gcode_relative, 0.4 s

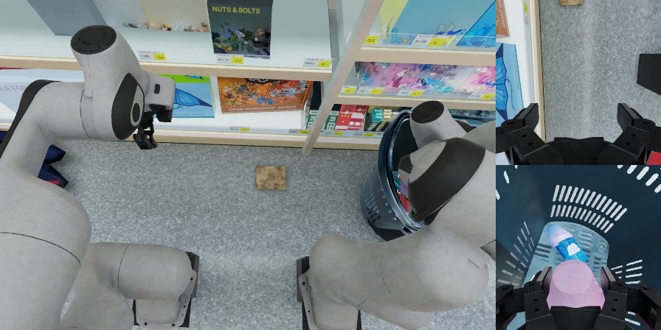R 331 -588 196, -13 -57 -81, -95 -15 26, 52. L 341 247 390, 3 -2 -100, -100 0 -3, 85. Camera -14 5 1114, 34 1 -94, 4 -100 1

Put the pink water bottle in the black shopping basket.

T1 G91 G1 X-5.0 Y-20.9 Z-48.5 A3.3 B-0.5 C-3.5 S12.0
